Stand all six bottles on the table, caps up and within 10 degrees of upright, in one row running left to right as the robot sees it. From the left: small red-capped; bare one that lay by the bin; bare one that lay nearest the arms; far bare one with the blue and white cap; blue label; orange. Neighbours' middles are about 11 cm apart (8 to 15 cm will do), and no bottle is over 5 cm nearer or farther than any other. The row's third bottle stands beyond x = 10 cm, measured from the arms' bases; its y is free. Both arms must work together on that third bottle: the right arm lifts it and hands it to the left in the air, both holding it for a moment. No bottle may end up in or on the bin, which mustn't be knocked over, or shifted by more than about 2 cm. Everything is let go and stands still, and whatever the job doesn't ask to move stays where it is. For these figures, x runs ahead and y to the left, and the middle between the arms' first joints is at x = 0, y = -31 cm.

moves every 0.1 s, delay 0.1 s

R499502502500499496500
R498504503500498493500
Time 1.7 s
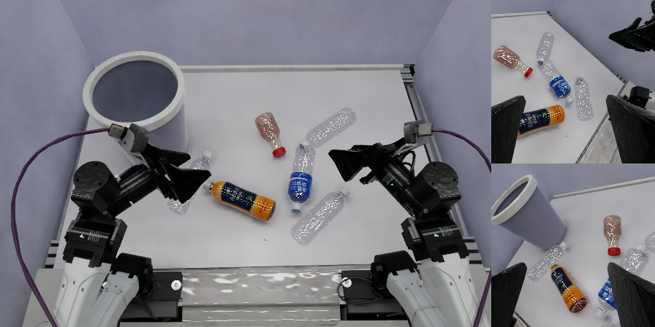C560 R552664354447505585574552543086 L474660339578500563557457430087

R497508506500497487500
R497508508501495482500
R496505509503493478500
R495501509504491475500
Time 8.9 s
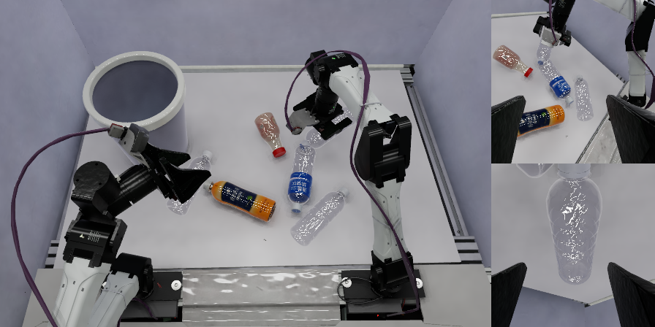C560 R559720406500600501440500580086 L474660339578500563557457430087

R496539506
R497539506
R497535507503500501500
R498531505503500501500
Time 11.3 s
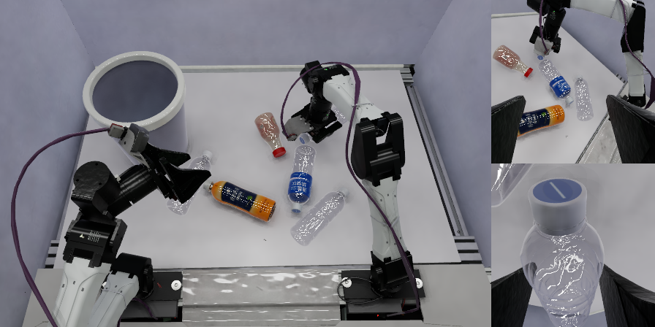C560 R557730409499600503440497580064 L474660339578500563557457430087

R488464508505514523490
R487461515508516527490
R484457522512517529490
R480455527515517530490
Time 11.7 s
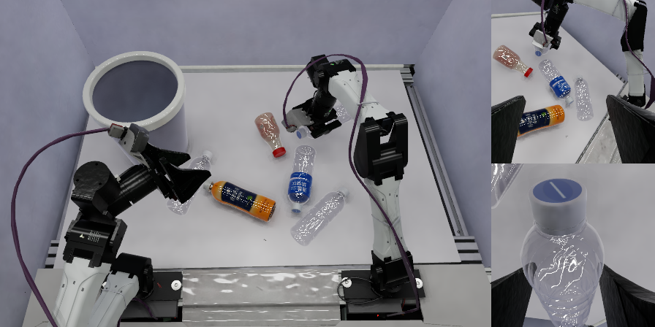C560 R554728410485599503449490586064 L474660339578500563557457430087

R477457529516516531490
R477462528514515532490
R479465529514515532490
R481463531515515533490
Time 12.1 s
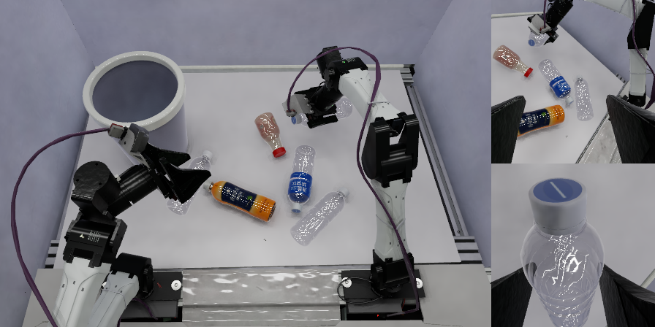C560 R549722416465592516466472590064 L474660339578500563557457430087

R481458532516514533490
R481448535518512533490
R482442536520511534490
R484439534520510534490
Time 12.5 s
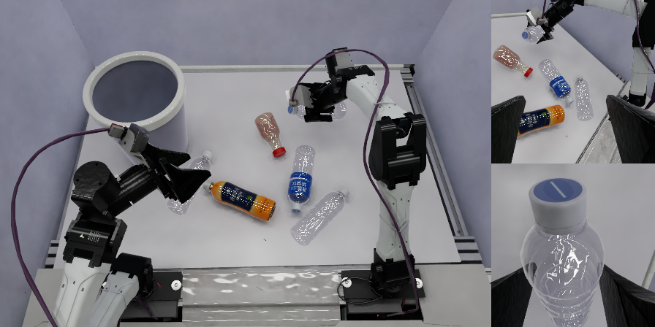C560 R546721422448580528487460591064 L474660339578500563557457430087

R487437531520509534490
R489435530519508535490
R490433528519507535490
R493432523517505536490
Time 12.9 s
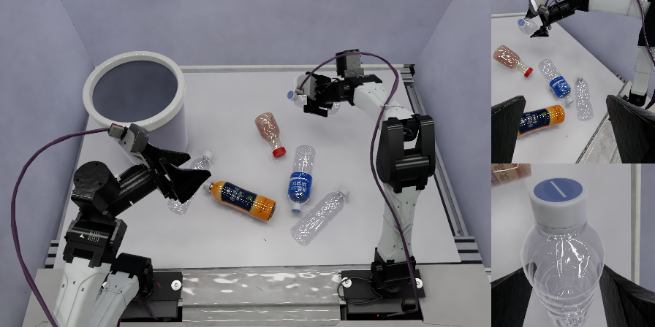C560 R544716429434562542509451587064 L474660339578500563557457430087

R495431519515504536490
R499432513512503536490
R501432508510501536490
R503436501507500535490
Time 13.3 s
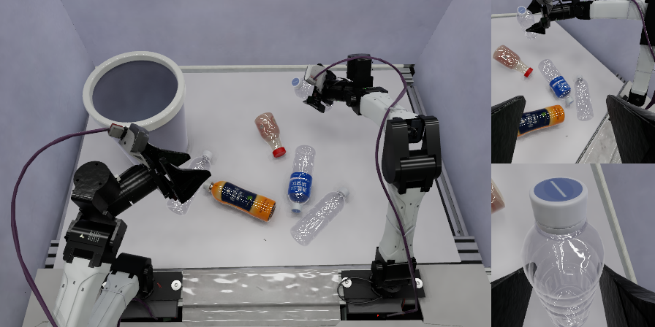C560 R544710434423537552534455583064 L474660339578500563557457430087

R504438497505498534490
R506445491501498532490
R507451488497497530490
R508462486494496526490
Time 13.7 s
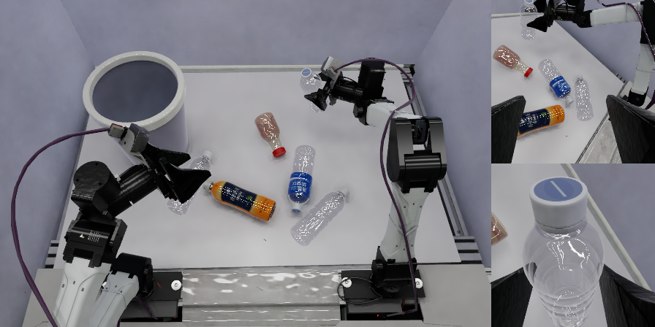C560 R545705434418519554547470583064 L474660339578500563557457430087

R507469486493496522490
R506477487493496518490
R505485489493497514490
R505491491494498511490
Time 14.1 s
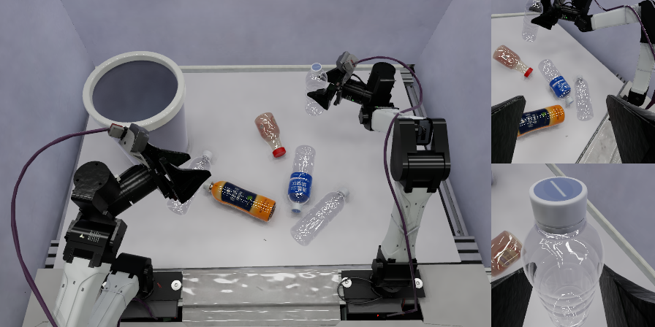C560 R547700431415508552551488585064 L474660339578500563557457430087

R506495492494498509490
R507497493495499507490
R508497494496499506490
R508497495498499505490
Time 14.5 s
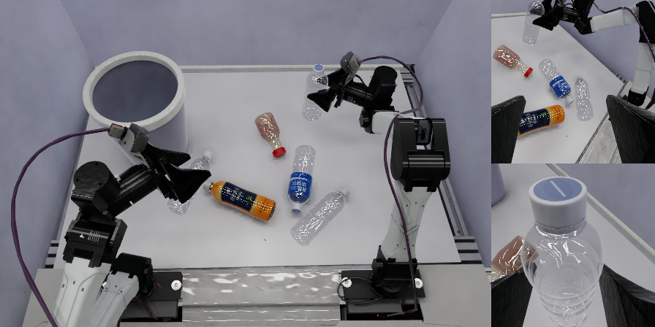C560 R547701429414506551551501586064 L474660339578500563557457430087

R507495497500499504490
R506494498501499503490
R506493498502500502490
R506492498503500501490
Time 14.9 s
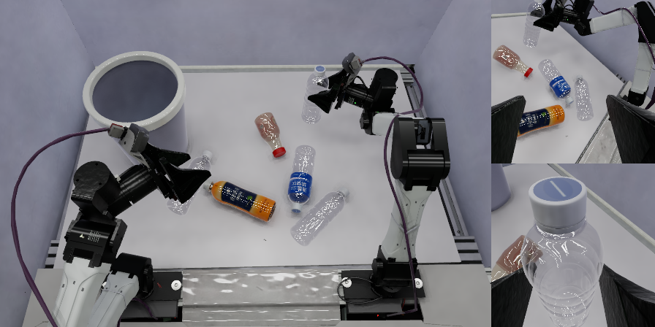C560 R547702428414505550551505586064 L474660339578500563557457430087

R506491498504500501490
R506491499504500501490
R506490499504500501490
R506490499504500501490
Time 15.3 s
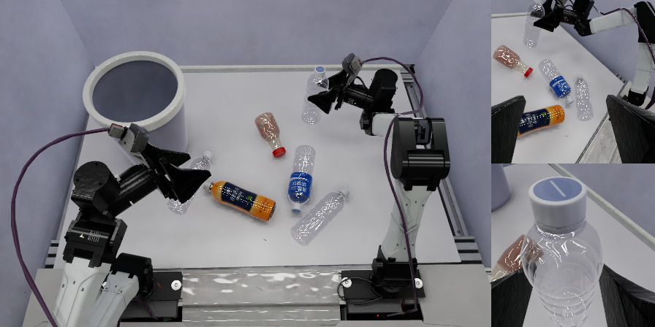C560 R547702428414505550551505586064 L474660339578500563557457430087

R506490499504500501490
R506490499504500501490
R506490499504500501490
R506491499503500501490
R506491499504500501490
R505491499503500501490
R504492499503499501490
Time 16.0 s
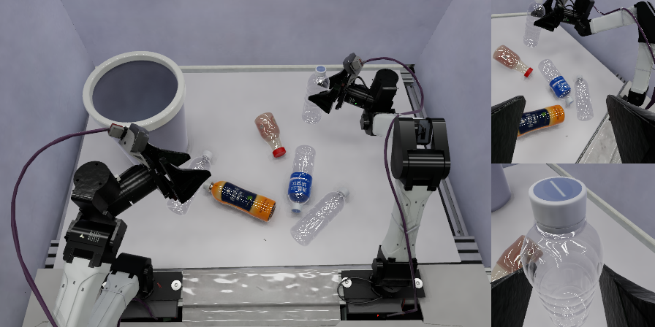C560 R548702428414505551551505586064 L474660339578500563557457430087

R504492499
R504492499503499500490
R504493499
R504493500
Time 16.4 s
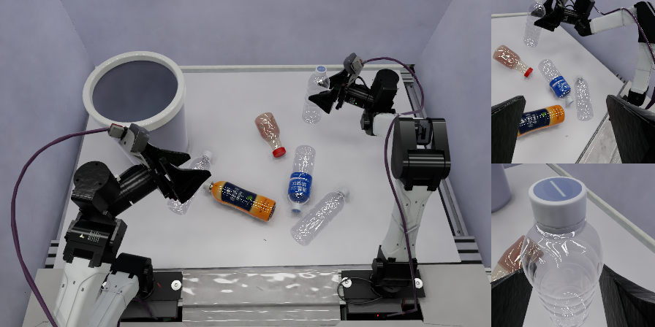C560 R548702428414504550551505586064 L474660339578500563557457430087

R504493500
R504493500
R504493500
R504493500
R503493500
R502493500
R500493500
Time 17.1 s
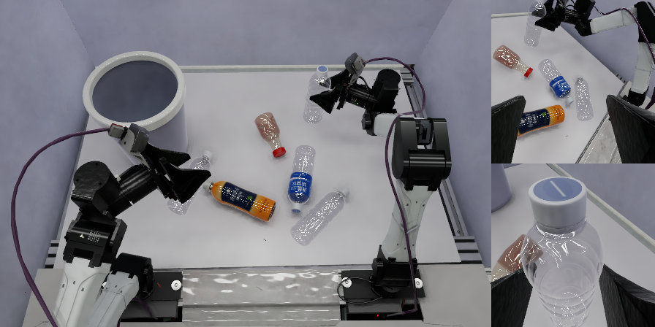C560 R549701428414504550550505586064 L474660339578500563557457430087

R499494500
R500494500
R500501500
R500507500
R501514500
R501522499
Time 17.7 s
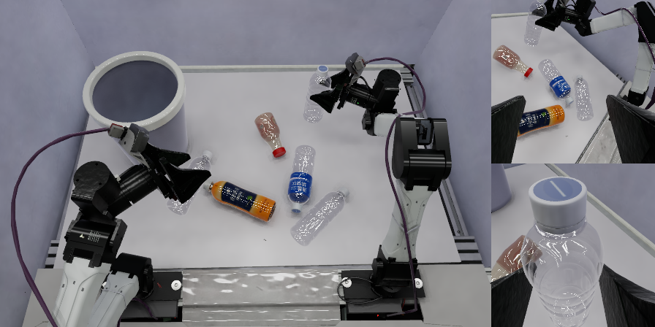C560 R549701428413503550550503586064 L474660339578500563557457430087

R501524499
R501520499
R500512499
R500507499
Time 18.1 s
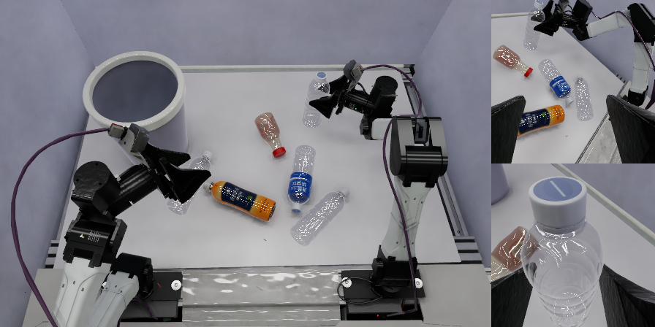C560 R549707428413504550550504586064 L474660339578500563557457430087

R500505499501500500523
R500505500500500500523
R500505499500500501520
R500505499
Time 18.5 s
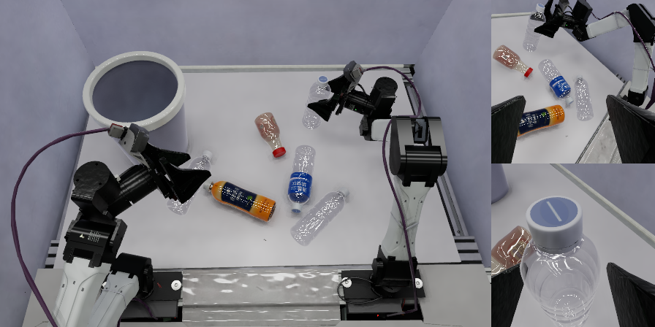C560 R549707428413503550550502587085 L474660339578500563557457430087

R500506499
R500506499
R500506499
R500507499
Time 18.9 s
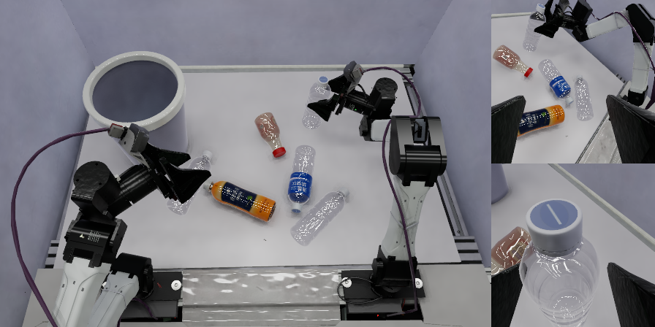C560 R549707428413502550550501587086 L474660339578500563557457430087

R500507499
R500507499
R500507499
R505506497
R509505494
R518502489
R525497486
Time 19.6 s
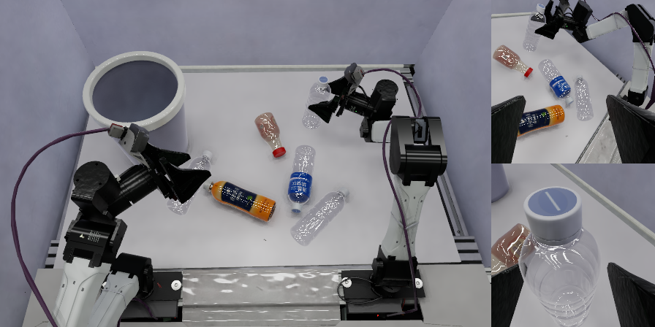C560 R551709427414503550550503586086 L474660339578500563557457430087

R532491481
R536483478
R526478482504499499500
R521474482501501500500
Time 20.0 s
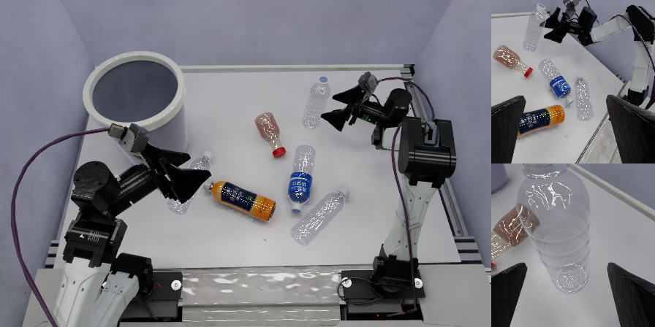C560 R562713422415504552552508585086 L474660339578500563557457430087

R515476481496503502500
R511482478488507504500
R510488479483511505500
R503492481479514505500
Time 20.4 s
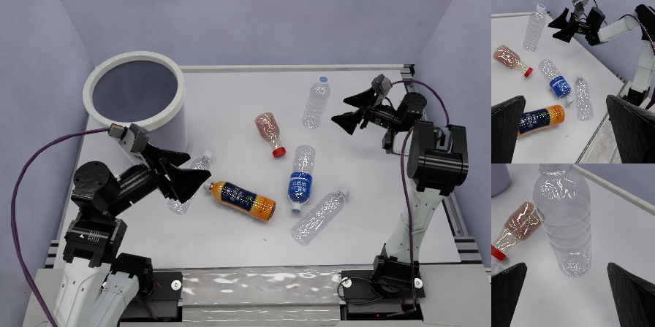C560 R568710415417506555556516582086 L474660339578500563557457430087

R497496484477516504500
R490499485476518502500
R485503485475519500500
R476506482474518497500
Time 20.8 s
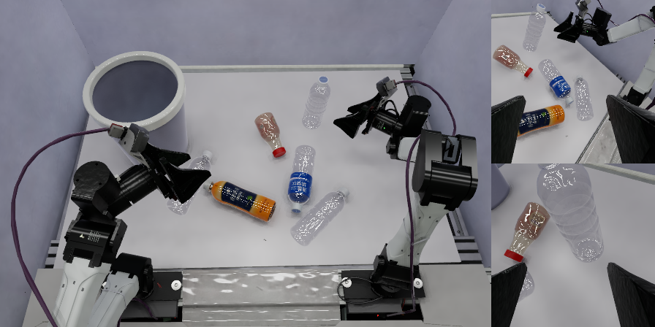C560 R568709411425515564565531569086 L474660339578500563557457430087

R474507481474518495500
R473509479474519493500
R473511476474520491500
R472512472474520489500
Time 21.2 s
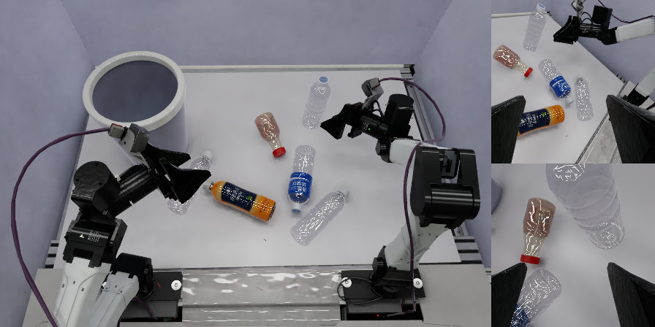C560 R557710404437535569577542549086 L474660339578500563557457430087

R472512470474520488500
R475511467475521486500
R477508466477521485500
R488501477485517488500
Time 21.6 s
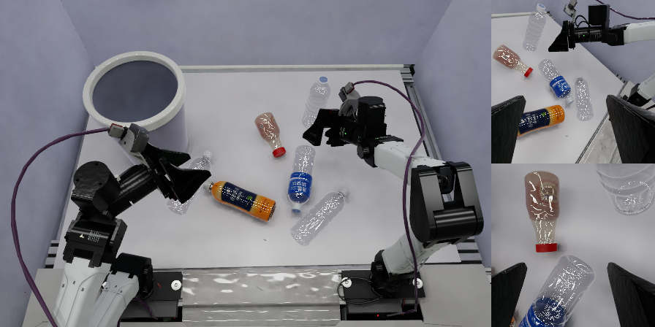C560 R547715395449556566586542530086 L474660339578500563557457430087

R491493478488518487500
R490490477489519486500
R493487482492516488500
R489486475493515487500
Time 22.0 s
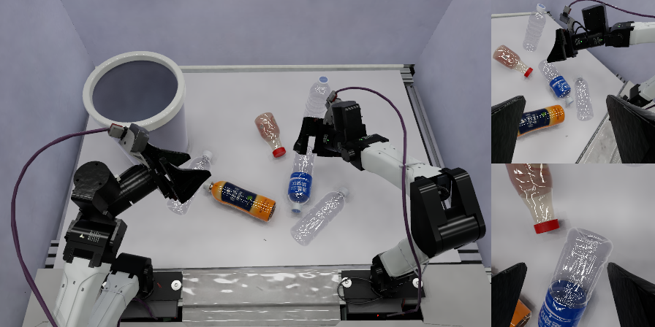C560 R540718385467573559594533512086 L474660339578500563557457430087

R494489470493518485500
R499489477495516487500
R497487473496515485500
R502487471497517483500
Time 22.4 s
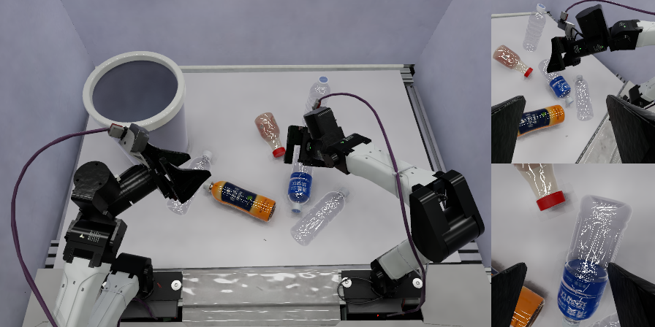C560 R536720376482582555598521500086 L474660339578500563557457430087

R506487479499515485500
R504488475500514484500
R510491477501514484500
R511491480502513484500
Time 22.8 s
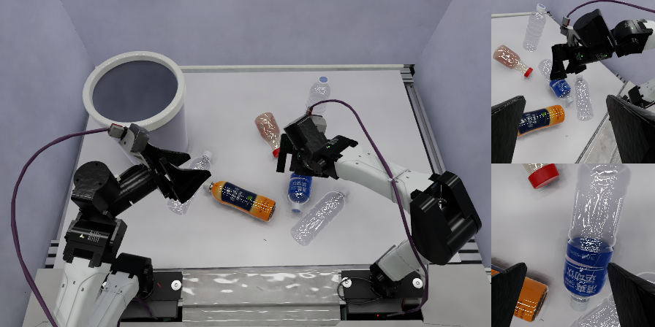C560 R535719369496584554599510491086 L474660339578500563557457430087

R508492481502510485500
R510494484502509485500
R511493487503508486500
R510492489503507487500
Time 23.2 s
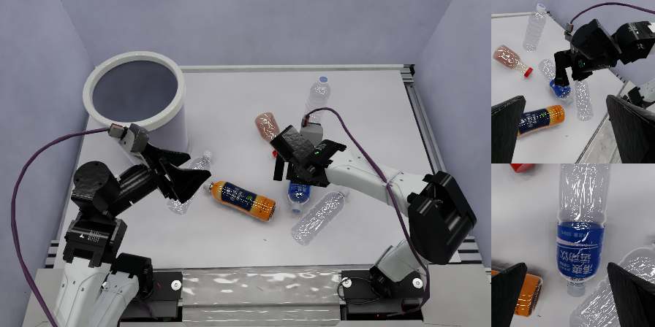C560 R536719362510584553599499484086 L474660339578500563557457430087

R509491494504505490500
R508490496504504491500
R508490495504504491500
R507491494504503490500
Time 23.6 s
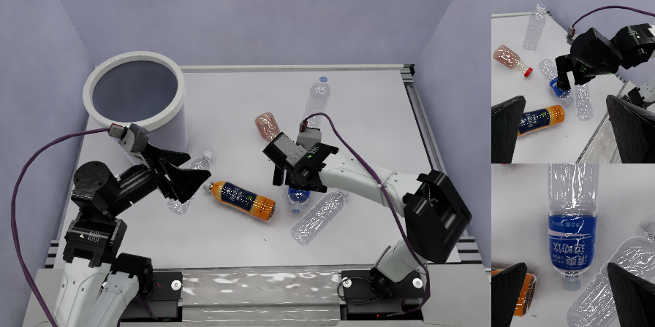C560 R537719359518583552598492480086 L474660339578500563557457430087

R506491495504502491500
R507490497504502491500
R507490498504502492500
R506489500504502493500
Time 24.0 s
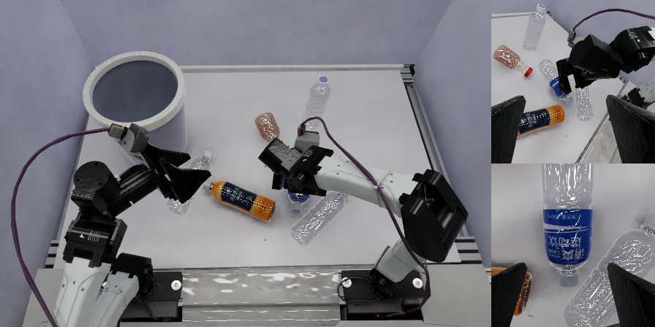C560 R537720357522583552597488478086 L474660339578500563557457430087

R505489500504501494500
R505489502504501495500
R505489502504500495500
R504489502504500495500
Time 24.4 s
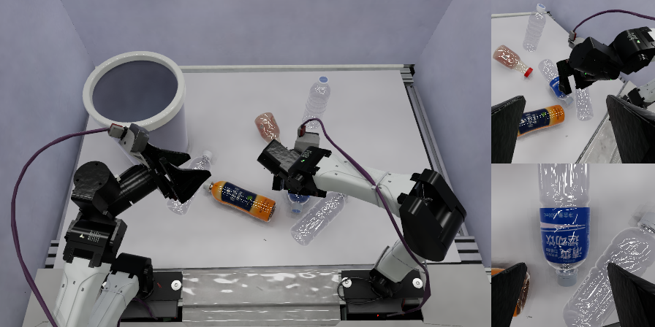C560 R538720357523582552597487477086 L474660339578500563557457430087

R504489502504500495500
R504489502504500495500
R504489502504500495500
R504489502504500495500
R504490502503500496500
R504493502502500497500
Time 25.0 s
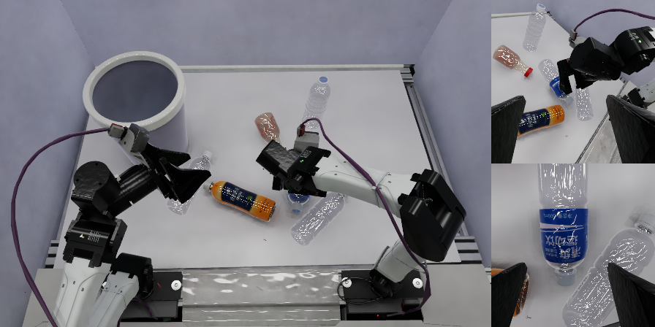C560 R538718357525580554596485478086 L474660339578500563557457430087

R504496501
R503498500
R502498500
R501498501
